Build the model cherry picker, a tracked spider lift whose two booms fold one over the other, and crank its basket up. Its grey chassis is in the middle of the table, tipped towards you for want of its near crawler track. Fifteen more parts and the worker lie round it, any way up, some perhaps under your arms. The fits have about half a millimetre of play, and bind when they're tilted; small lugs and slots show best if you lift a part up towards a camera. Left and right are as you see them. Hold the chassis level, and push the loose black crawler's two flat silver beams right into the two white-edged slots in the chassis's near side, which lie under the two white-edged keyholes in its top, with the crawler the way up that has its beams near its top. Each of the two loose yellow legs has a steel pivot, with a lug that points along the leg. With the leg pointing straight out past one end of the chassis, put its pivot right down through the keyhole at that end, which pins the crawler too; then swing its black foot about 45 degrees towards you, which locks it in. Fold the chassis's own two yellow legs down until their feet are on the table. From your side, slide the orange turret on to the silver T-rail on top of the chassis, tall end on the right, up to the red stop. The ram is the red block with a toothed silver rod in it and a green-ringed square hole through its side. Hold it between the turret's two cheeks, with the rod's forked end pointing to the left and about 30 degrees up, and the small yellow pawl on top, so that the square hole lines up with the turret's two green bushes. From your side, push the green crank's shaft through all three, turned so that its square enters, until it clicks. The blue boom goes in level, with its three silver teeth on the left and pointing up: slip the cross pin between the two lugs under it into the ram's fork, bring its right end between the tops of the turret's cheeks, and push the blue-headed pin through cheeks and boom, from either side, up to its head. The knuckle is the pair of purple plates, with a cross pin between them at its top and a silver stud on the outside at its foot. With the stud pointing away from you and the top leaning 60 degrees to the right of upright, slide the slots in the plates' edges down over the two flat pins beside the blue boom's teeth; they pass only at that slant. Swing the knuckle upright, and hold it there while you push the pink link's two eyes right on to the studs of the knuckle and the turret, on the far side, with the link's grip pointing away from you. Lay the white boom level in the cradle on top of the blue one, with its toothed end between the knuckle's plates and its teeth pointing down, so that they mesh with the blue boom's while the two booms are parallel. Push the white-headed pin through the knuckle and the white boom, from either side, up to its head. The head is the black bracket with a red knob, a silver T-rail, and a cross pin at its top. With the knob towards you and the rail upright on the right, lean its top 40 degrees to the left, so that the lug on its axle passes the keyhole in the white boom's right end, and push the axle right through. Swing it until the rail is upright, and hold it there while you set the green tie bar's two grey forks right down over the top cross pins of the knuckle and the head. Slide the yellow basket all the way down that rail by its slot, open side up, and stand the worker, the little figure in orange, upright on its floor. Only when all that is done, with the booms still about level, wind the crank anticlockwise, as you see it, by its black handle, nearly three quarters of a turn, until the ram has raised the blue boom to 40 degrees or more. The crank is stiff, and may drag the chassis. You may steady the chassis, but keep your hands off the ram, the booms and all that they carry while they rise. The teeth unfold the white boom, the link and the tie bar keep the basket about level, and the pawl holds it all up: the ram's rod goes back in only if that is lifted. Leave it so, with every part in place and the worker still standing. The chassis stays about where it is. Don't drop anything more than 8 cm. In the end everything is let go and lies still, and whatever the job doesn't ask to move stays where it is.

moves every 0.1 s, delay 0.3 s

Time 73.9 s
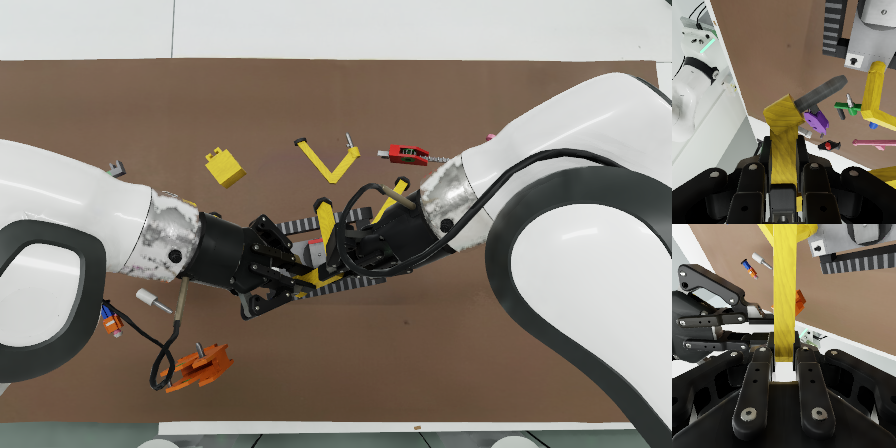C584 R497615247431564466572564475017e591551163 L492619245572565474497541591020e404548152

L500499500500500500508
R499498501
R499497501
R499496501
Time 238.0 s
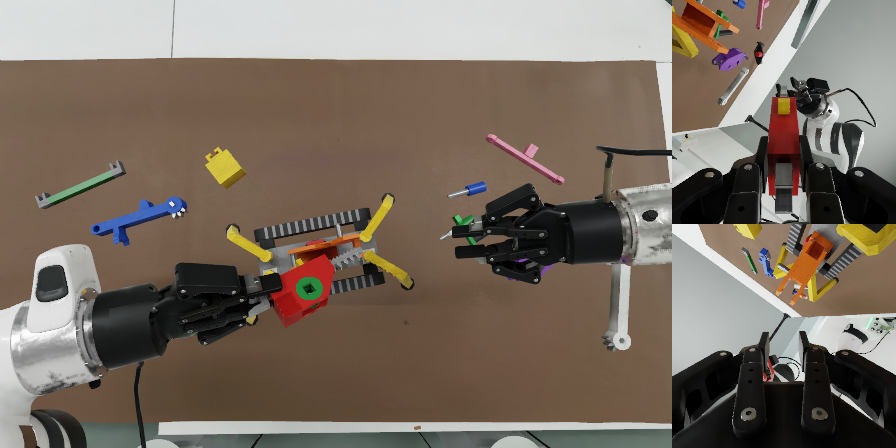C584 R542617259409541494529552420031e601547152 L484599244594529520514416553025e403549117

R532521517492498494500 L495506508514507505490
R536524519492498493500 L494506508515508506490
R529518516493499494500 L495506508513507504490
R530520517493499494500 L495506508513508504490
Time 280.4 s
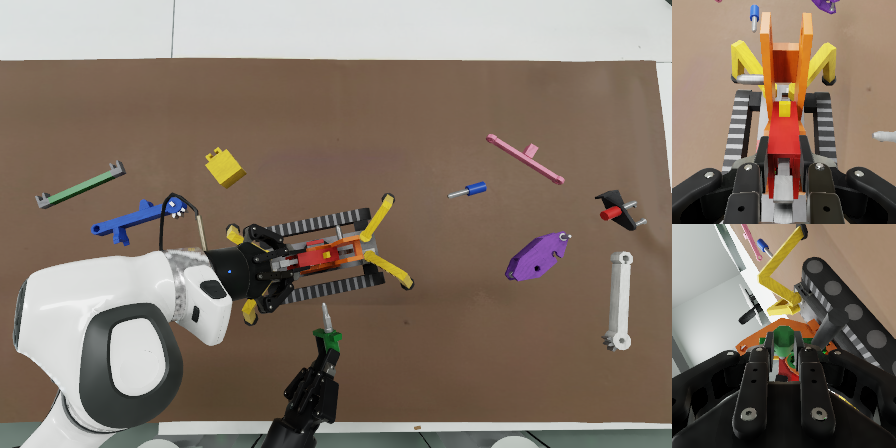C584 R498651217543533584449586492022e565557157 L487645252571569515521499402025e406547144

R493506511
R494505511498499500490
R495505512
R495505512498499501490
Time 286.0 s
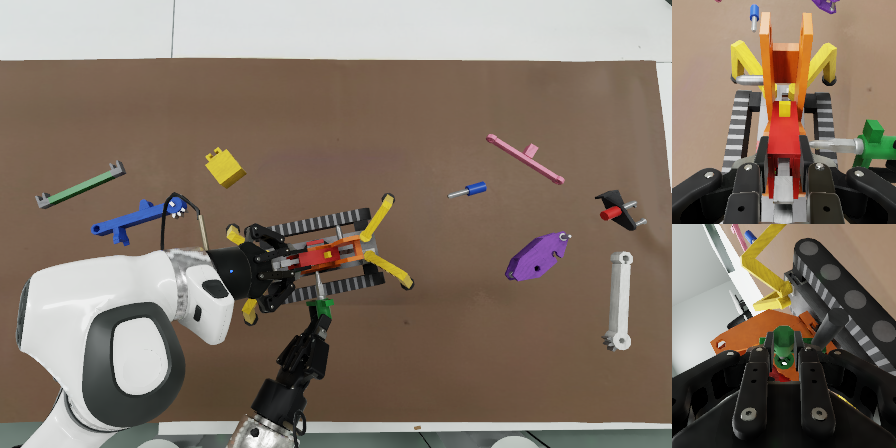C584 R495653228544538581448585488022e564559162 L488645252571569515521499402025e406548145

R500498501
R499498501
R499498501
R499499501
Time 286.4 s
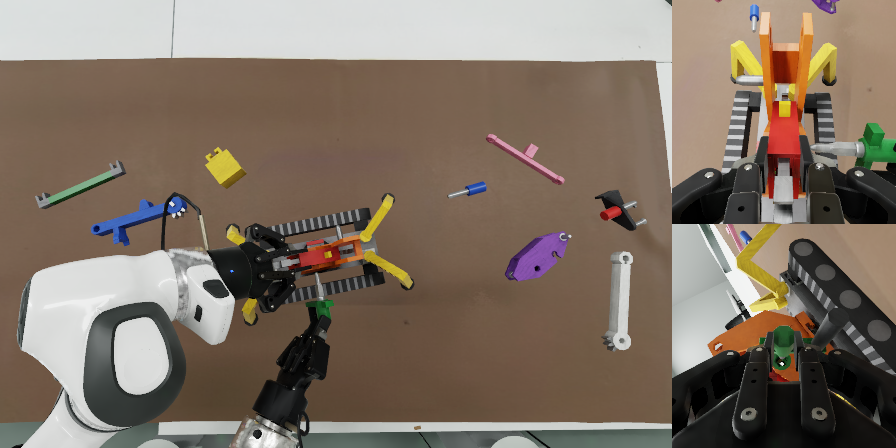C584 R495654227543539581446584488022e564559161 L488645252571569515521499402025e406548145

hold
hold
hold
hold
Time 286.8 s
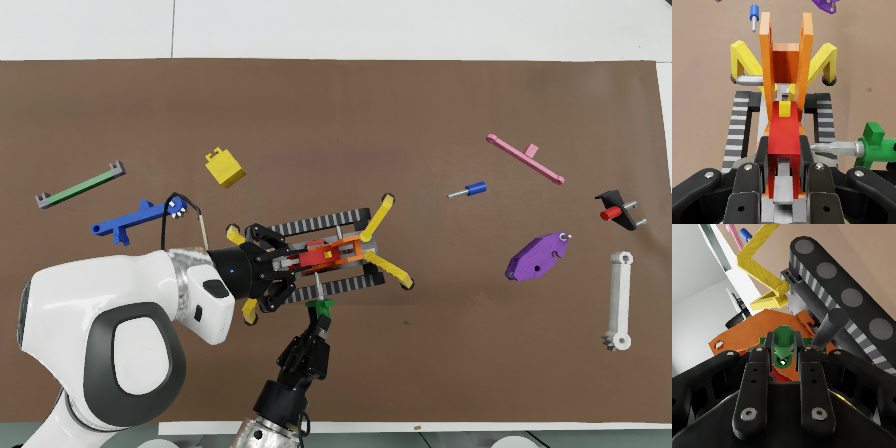C584 R494654228542539582446584488022e564559161 L488645252571569515521499402025e406548145

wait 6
R499500502
R499500505
R499500506
R498500507
R497501507
R497501507
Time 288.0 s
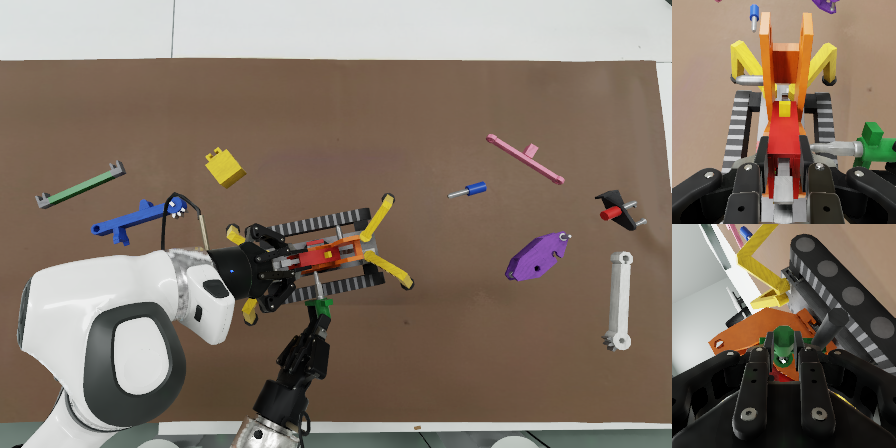C584 R494653228542538582446583488022e565559161 L488645252571569515521499402025e406548145

R496501507
R496501508
R496501508
R495502508
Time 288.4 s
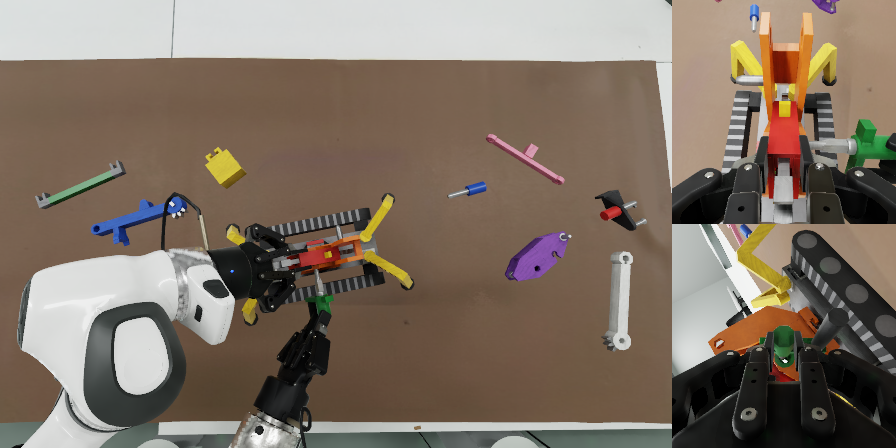C584 R495653230541538583446583488022e565559162 L488645252571569515521499402025e406548145

R496501504
R497501500
R497501500
R497501500
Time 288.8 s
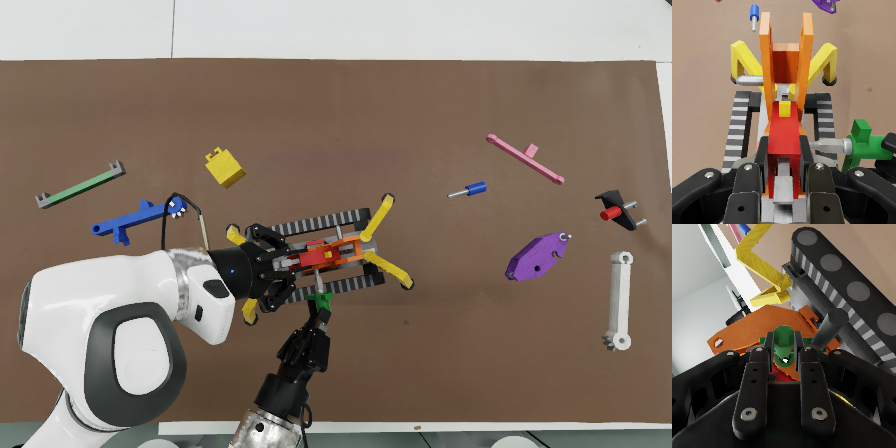C584 R494653231541538583446583488022e565559162 L488645252571569515521499402025e406548145

R497501500
R497501500
R497501500
R497501500
R497501500
R498502500
R498502500
R499502500
R499502500
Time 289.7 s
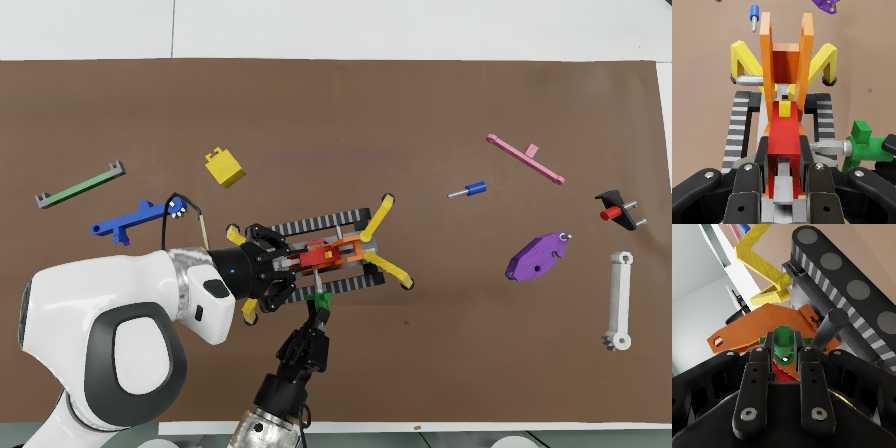C584 R494653231541538583446583488022e565559162 L488645252571569515522499402025e406548145

hold
hold
hold
R502501499
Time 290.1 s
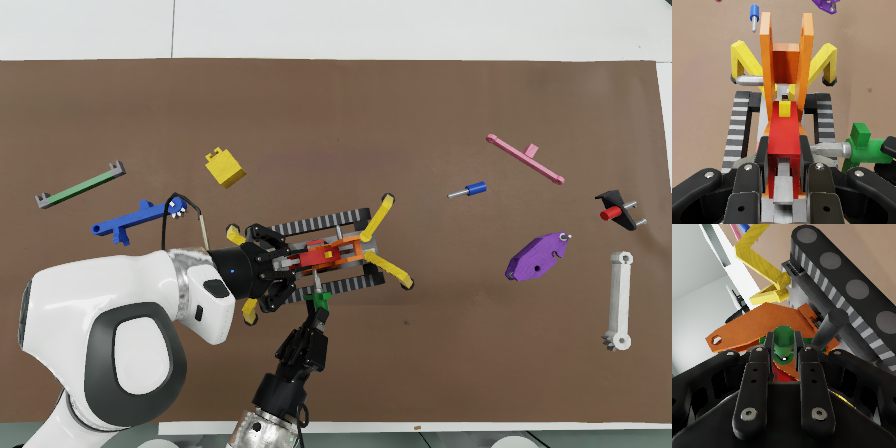C584 R493653231541538583446584488022e564559162 L488645252571569515522499402025e406548145

R502500498
R502500498
R502501498
R502501498
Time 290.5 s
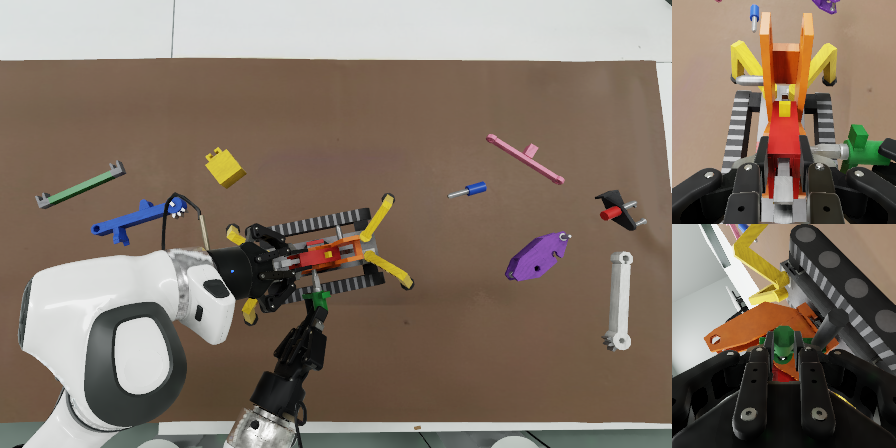C584 R493653231542539582446584488022e564560162 L488645252571569515522499402025e406548145

R502501499
R501500499
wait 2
R501500502501499500490
R501500505501498500490
R500501508
R499502510503498502490
R497501512502499502490
R495501514502500502490
R494500515501500501490
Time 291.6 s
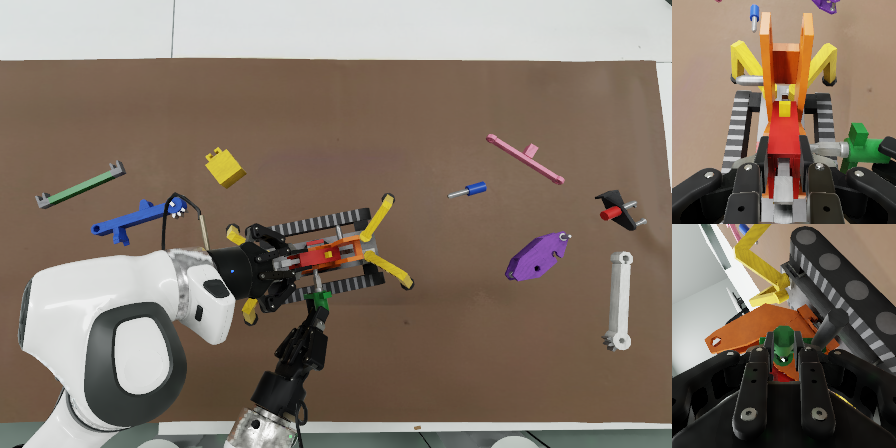C584 R494654231542539582446584488022e564560162 L488645252571569515522499402025e406548145

R494499517499500500490
R496498517499498499490
R497499516499497498490
R498500515501496498490
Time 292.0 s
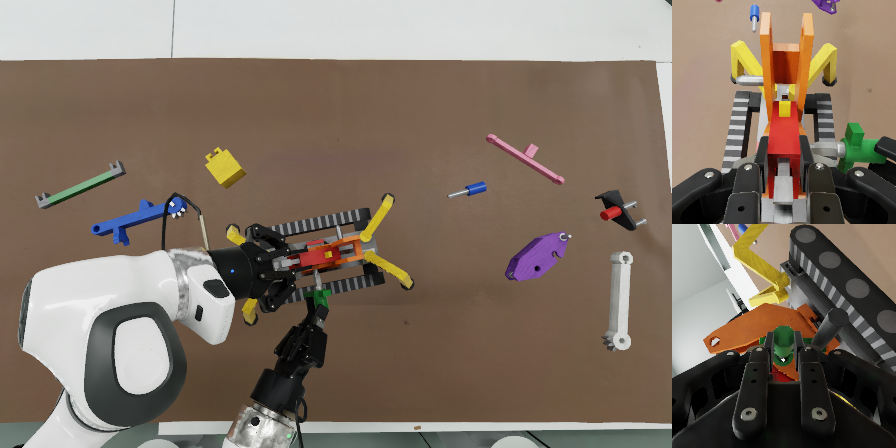C584 R493653233542539582446583488022e564560163 L488645252571569515522499402025e406548145

R498501515503495499490
R497502517505496500490
R496502519506497501490
R495502519505499502490
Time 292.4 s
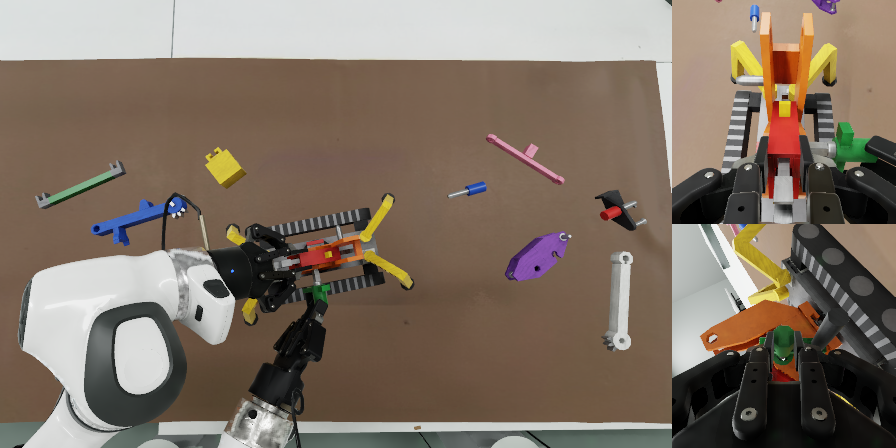C584 R493653234543540581448584486022e564560164 L488645252571569515522499402025e406548145

R493501518504501503490
R493500517503502503490
R494499518502501502490
R494498521500500502490
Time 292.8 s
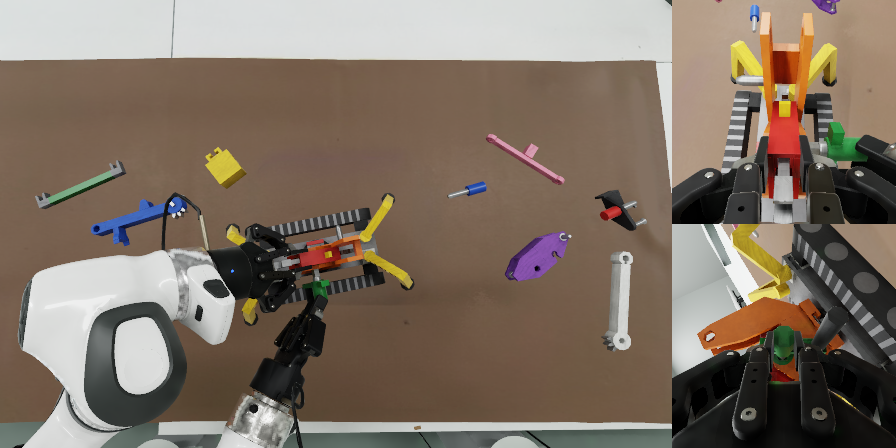C584 R493654236542538582448584487022e563561164 L488645252571569515522499402025e406548145

R494498521
R494498524501499502490
R494498527501498502490
R494498527501498502490
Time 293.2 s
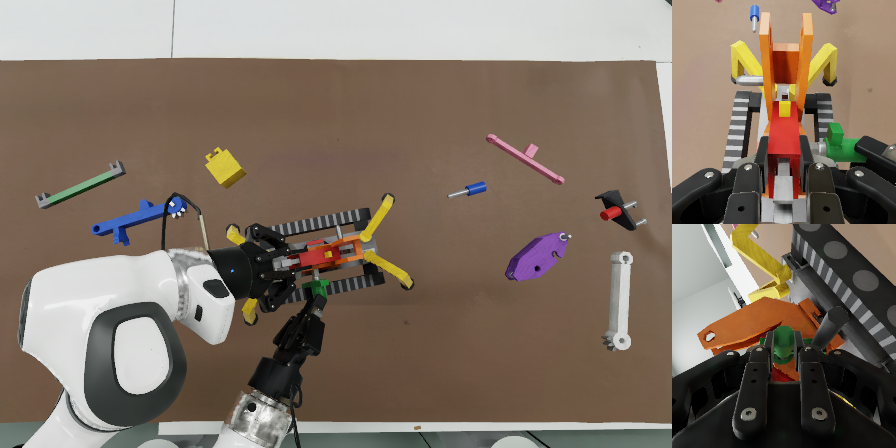C584 R493654236543538582448584488022e563561165 L488645252571569515521499402025e406548145

R494498527501498502490
R494499527501498502490
R494499526501498502490
R494499526501498502490
R494499526501498502490
R494499526501498502490
R494499526501498502490
R495499522
R496499517
R497499512
R498499507
R499499503501499502490
R500499499
R500499498
R501499495501500501490
R502499492
R502499492
R502499493501500498490
R502499495502500496490
R502500497502500494490
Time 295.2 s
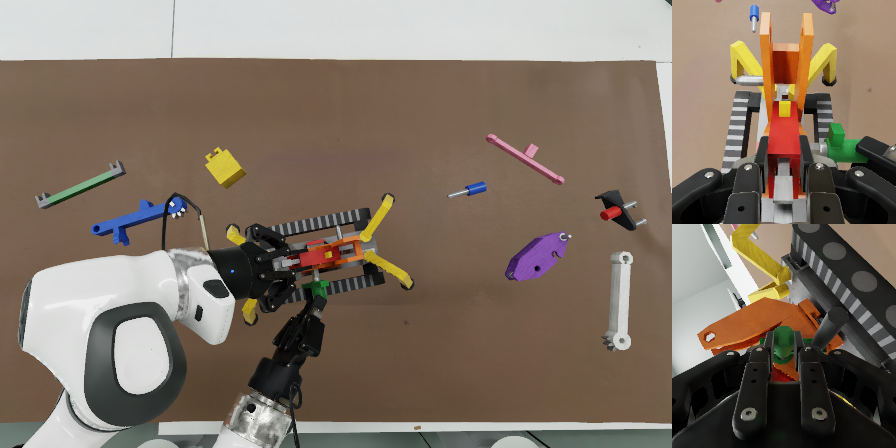C584 R493654235544538581448584488022e562561164 L488645252571569515521499402025e406548145

R501500498502499493490
R500500501502499492490
R499500504503499492490
R498500506503500492490
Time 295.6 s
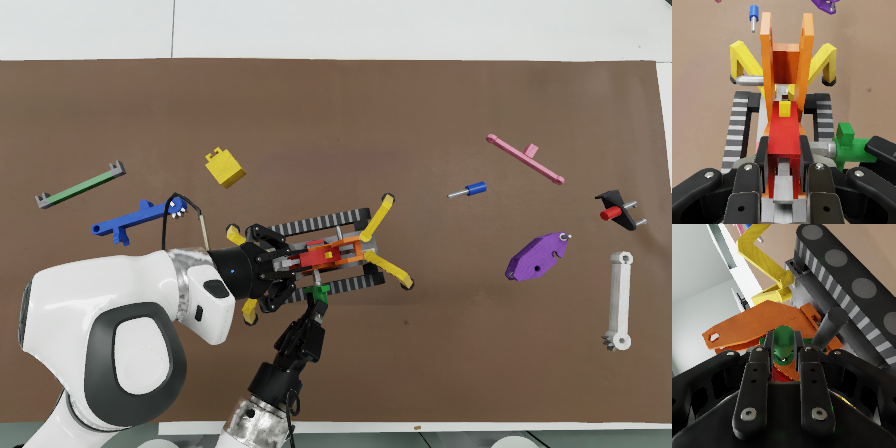C584 R493654233545536582452587489022e561562164 L488645252571569515521499402025e406548145

R497500507504499492490
R497500508504499492490
R496499510505499492490
R495499510505498491490
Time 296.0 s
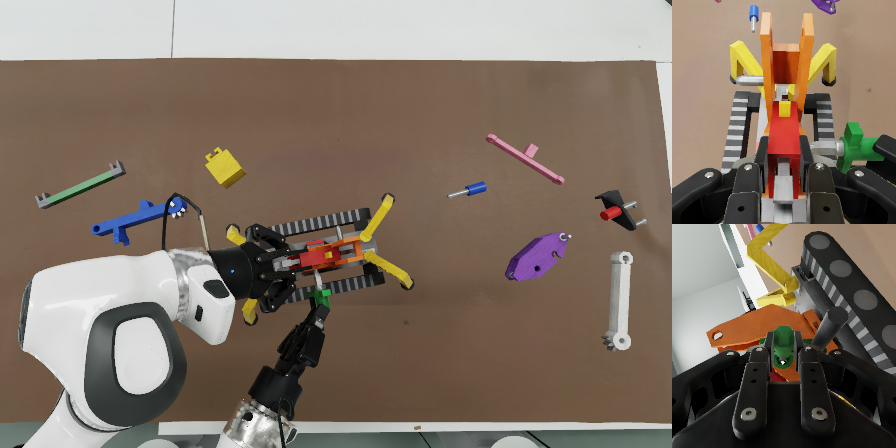C584 R494654232548532581458590489022e559563165 L488645252571569515521499402025e406548145

R495499511505498491490
R495499511505498491490
R495499511505498492490
R495499511505498492490
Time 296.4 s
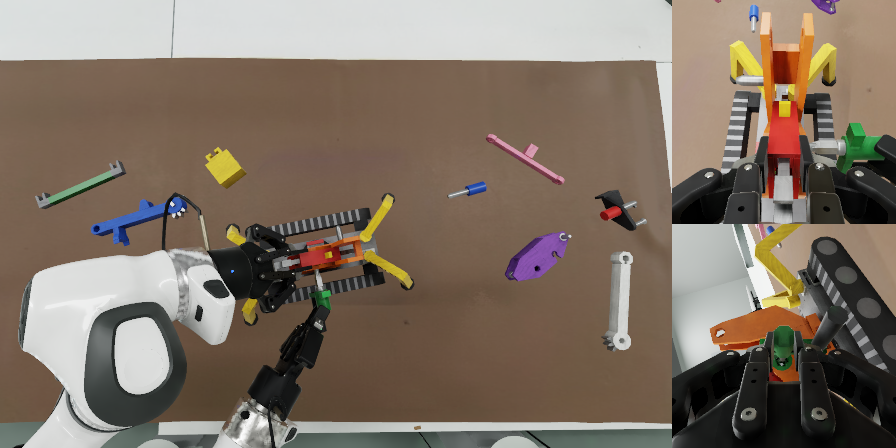C584 R494654232551527582466594490022e557566165 L488645252571569515521499402025e406548145

R495499511505498492490
R495499511505498492490
R495499511505498492490
R495499511504498492490
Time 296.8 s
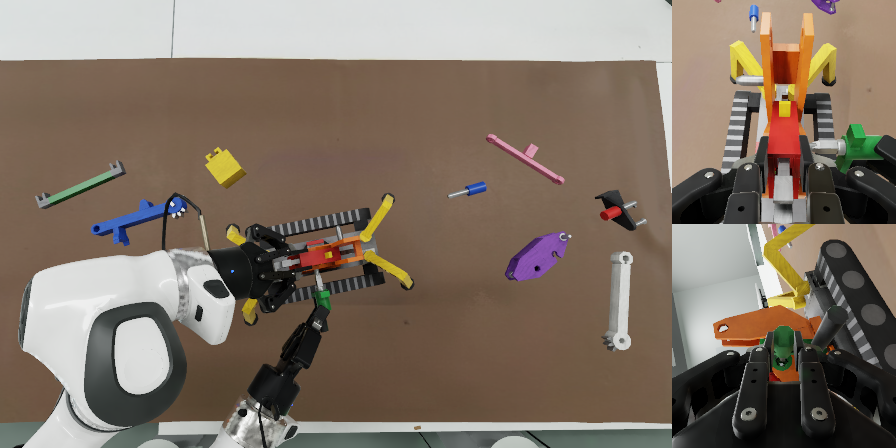C584 R495654232553522582473596492022e554568166 L488645252571569515521499402025e406548145

R495499511504498491490
R495499511504498491490
R495499511505498492490
R495499511505498492490
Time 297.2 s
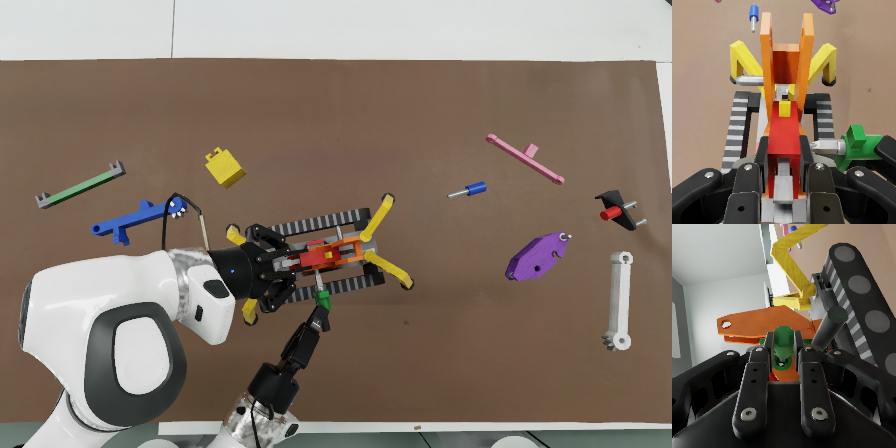C584 R495654232554516583481598493022e552570166 L488645252571569515521499402025e406548145

R495500511505498492490
R494499511505498492490
R494500511505498492490
R494500511505498491490
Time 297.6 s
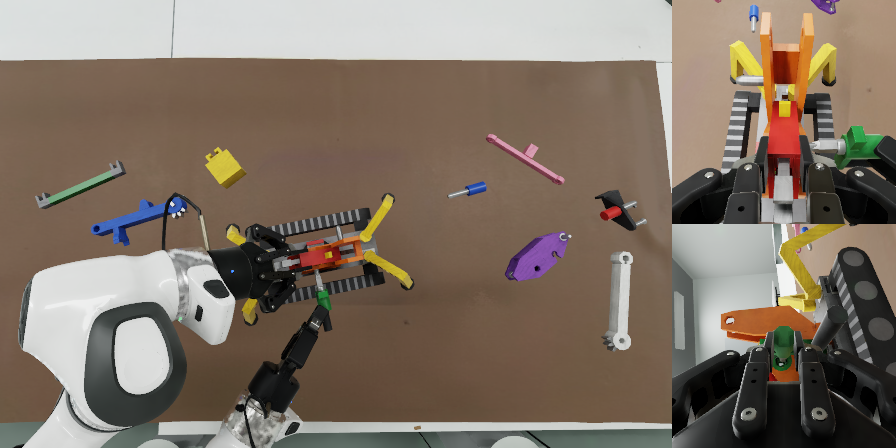C584 R495654232555511583489599494022e550572166 L488645252571569515521499402025e406548145

R494500511505498491490
R494500511505498492490
R494500511504498492490
R494500511504498492490
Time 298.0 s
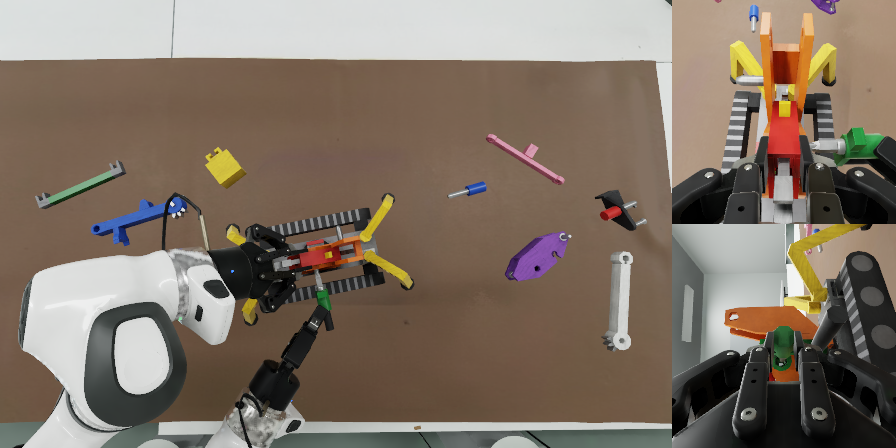C584 R495654232555505583498600496022e547574166 L488645252571569515521499402025e406548145

R494500511504498492490
R494500511504498492490
R494500511505498492490
R494500511505498492490
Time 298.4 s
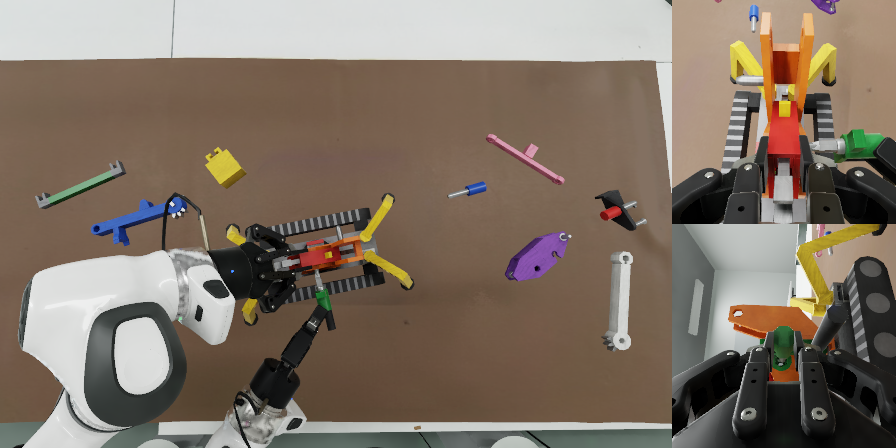C584 R495654232556499583505600497022e545577166 L488645252571569515521499402025e406548145

R494500511505498492490
R494500511504498494490
R494501511503497496490
R494500511503497498490
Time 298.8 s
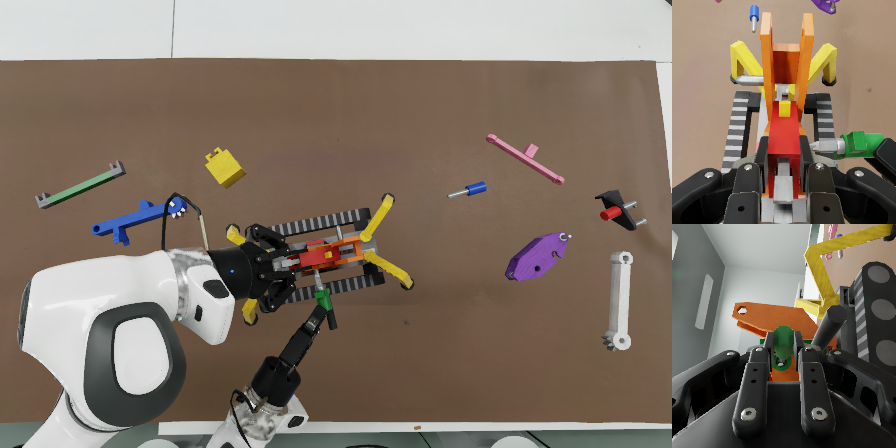C584 R495654232555493583513599499022e544579166 L488645252571569515521499402025e406548145

R494500511502497499490
R494501511503497499490
R494501510503497499490
R495501509
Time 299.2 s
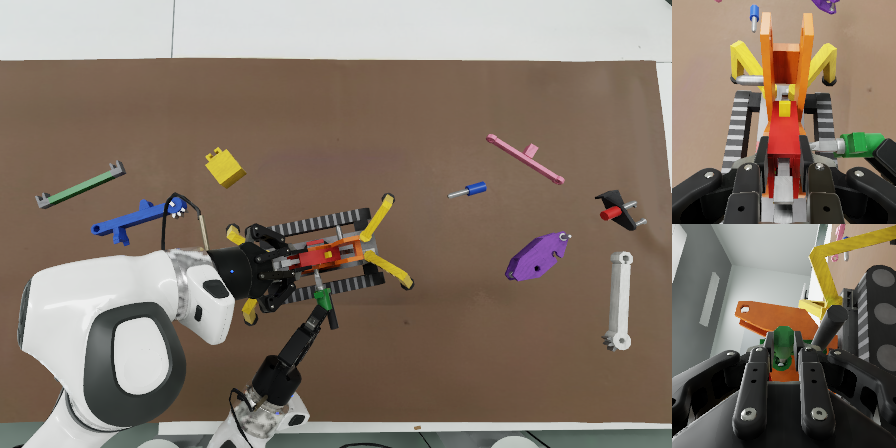C584 R495654232555491583516599500022e543580166 L488645252571569515521499402025e406548145

R496502505
R496501501
R497500499
R498500499
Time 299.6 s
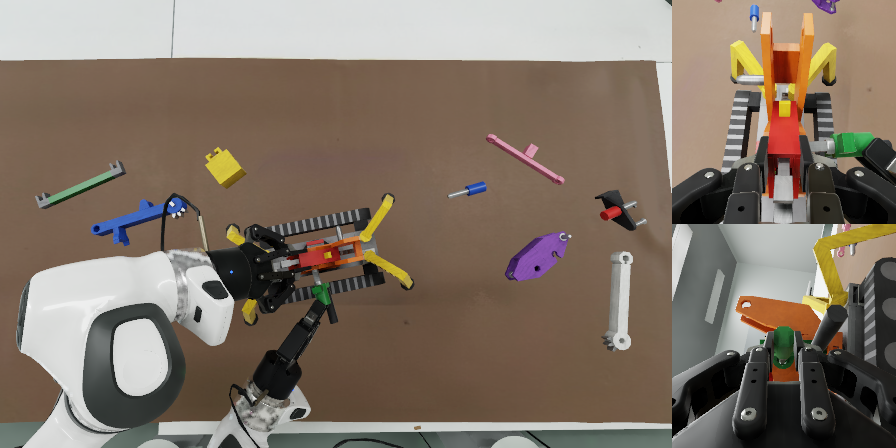C584 R494654235553488584517598503022e542580167 L488645252571569515521499402025e406547145

R498500499
R498500501
R498501504499498501490
R498502505500499502490
R497502507501499503490
R496502507501501502490
R495502508500502502490
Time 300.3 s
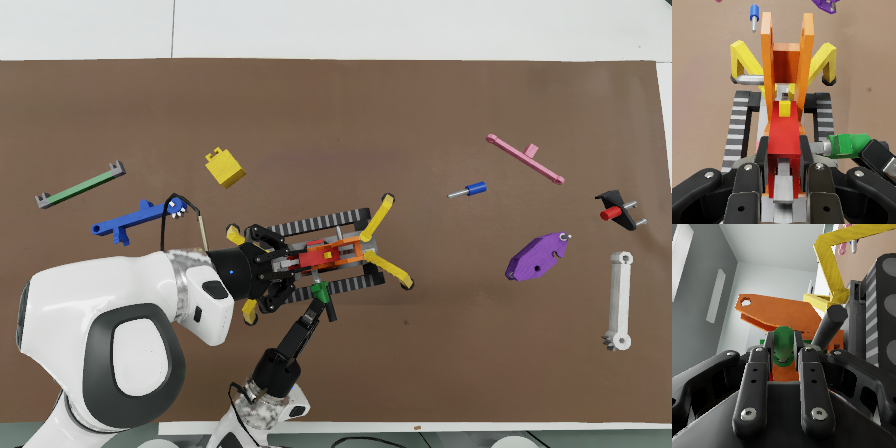C584 R494654235553488584517598503022e542581167 L488645252571569515521499402025e406547145

R496501509498502501490
R497499510497502500490
R499499511497500498490
R500499511497497498490
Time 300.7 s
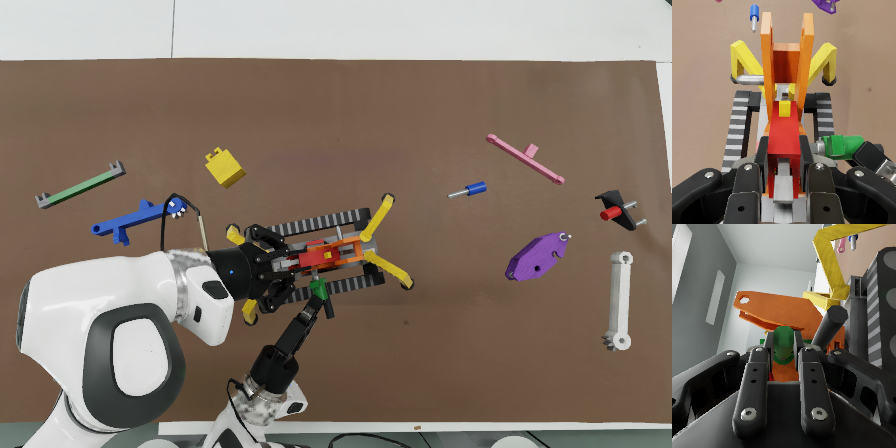C584 R493654237554489583516599503022e542582168 L488645252571569515521499402025e406547145

R500499509498497498490
R500500512500497499490
R500501514501496500490
R501501514501496500490
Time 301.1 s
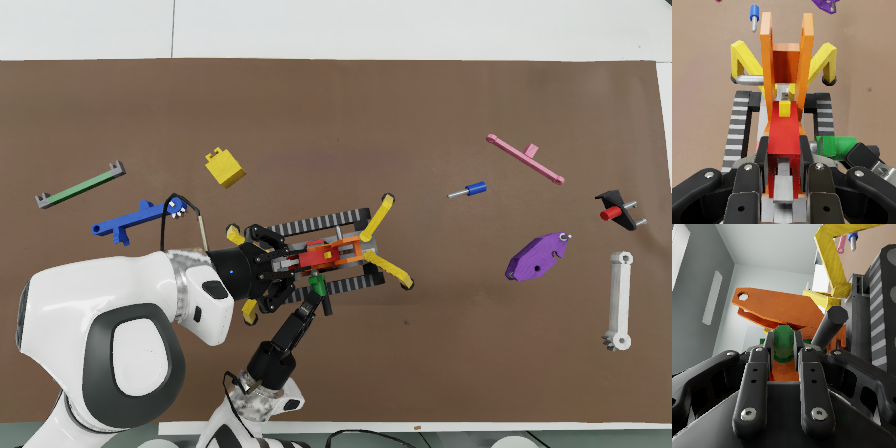C584 R492654238555490583517598501022e542582168 L488645252571569515521499402025e406547145

R500501515501498501490
R501501513
R501501509
R501501509
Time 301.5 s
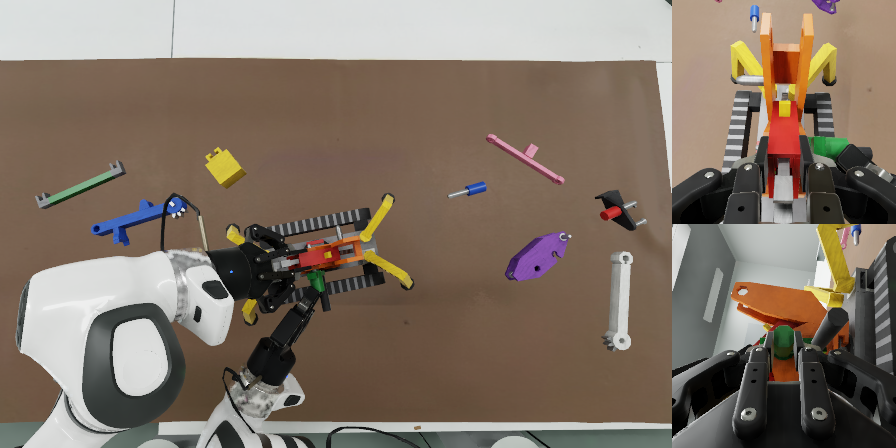C584 R491654241553489584517598502022e542582169 L488645252571569515521499402025e406547145

R501501509
R501501509
R501501509
R501501509
R501501509
R501501509
R501501509 L501501500500501499514
R501501508 L501501500500501499514
R501501508 L501501499500501499514
R501500507 L500501500500500499507
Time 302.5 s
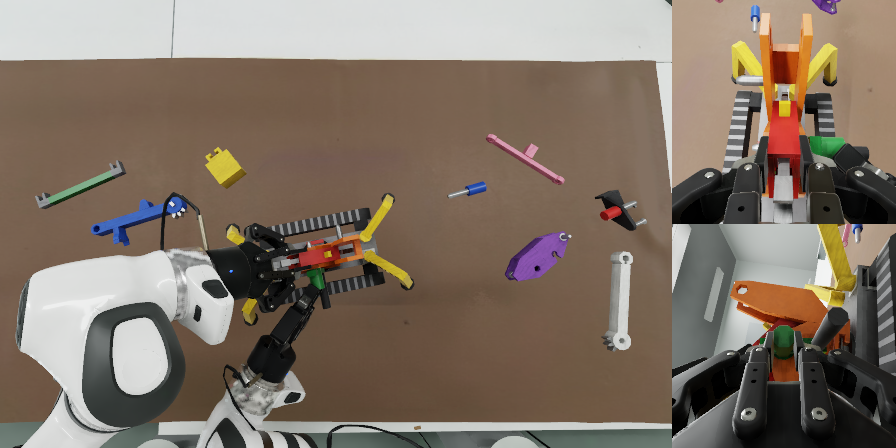C584 R491654241553489584517598502022e542582169 L488645252571569515522499402025e406547145

R501501504
R501501504
R501501504
R501501504
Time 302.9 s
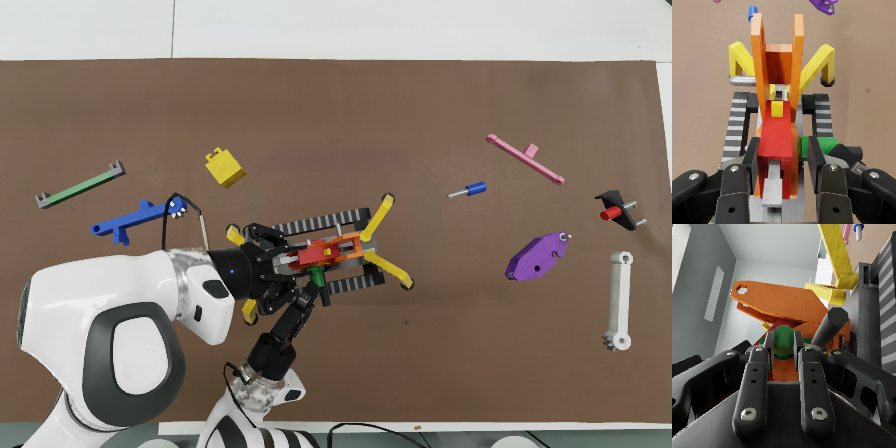C584 R491654242553489584517598502022e542583169 L488645252571569514521498402039e406548145

R501501504
R501501504
R501501504
R501501504 L492494500
R501501504 L486488498
R501501504 L478478494501500501500
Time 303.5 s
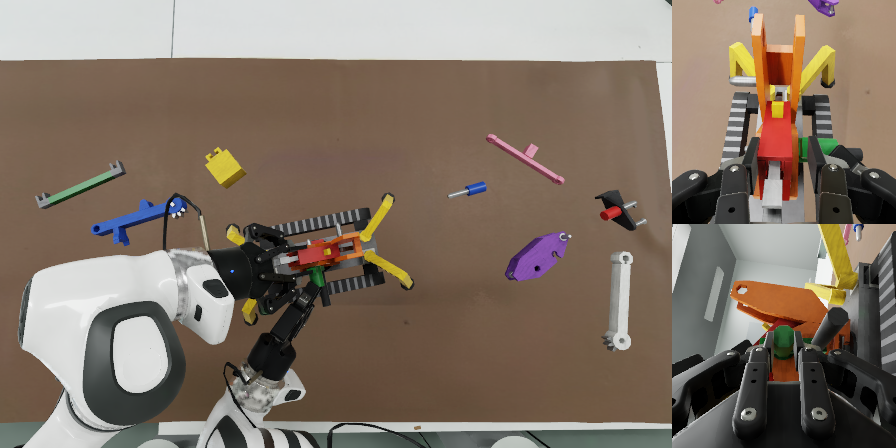C584 R491654242553489584517598502022e542583169 L488645252572568515521498402039e406548145

R501501504 L471469490
R501501504 L484470490501502502485
R501501504 L496476490501502502485
R501501504 L503486490499501502486
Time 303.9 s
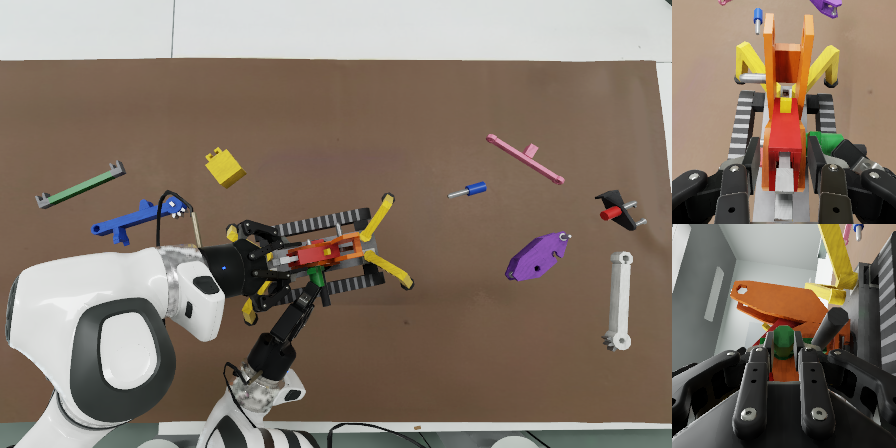C584 R491654242553489584517598502022e542583169 L485642254573567515522498402039e406547143

R501501504 L509496492498501502500
R501501504 L512501494498501502500
R501501504 L514502496498501502500
R501501504 L515503498
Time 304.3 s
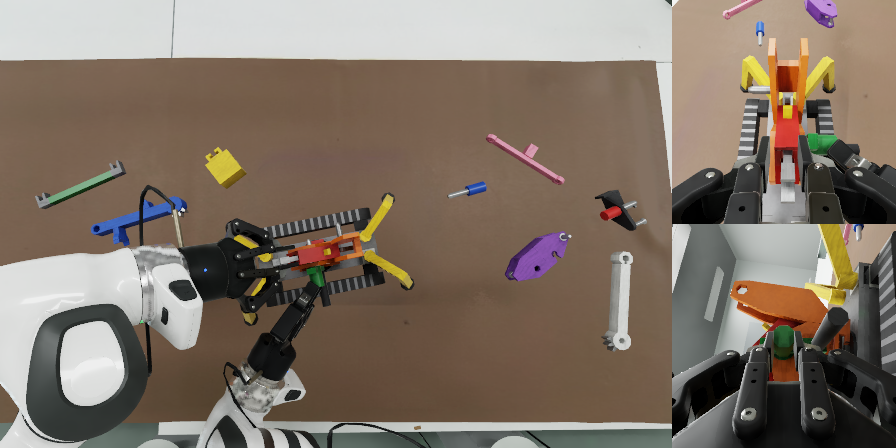C584 R491654242553489584517598502022e542583169 L484637253573566516520501402024e405547140

R501501504 L515504501
R501501504 L515504503
R501501504 L515504505
R501501504 L515503505
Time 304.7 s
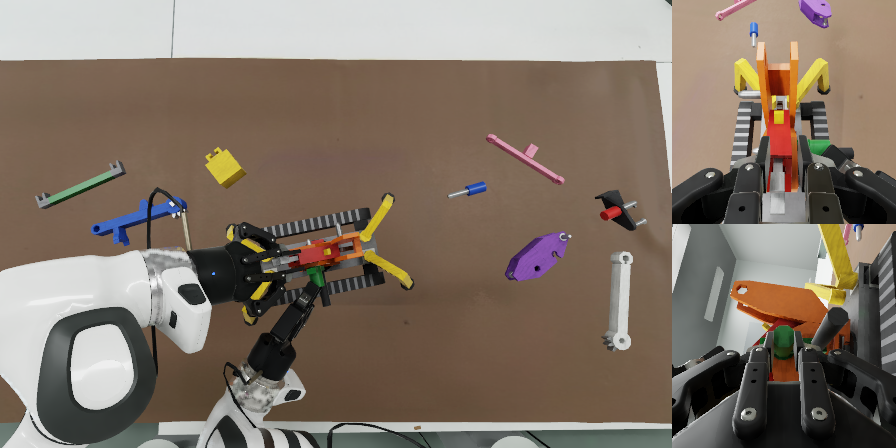C584 R491654242553489584517598502022e542583169 L487638251574566514518500402024e406547140

R501501504 L512502505
R501501504 L510500504
R501501504 L507499504
R501501504 L506499503
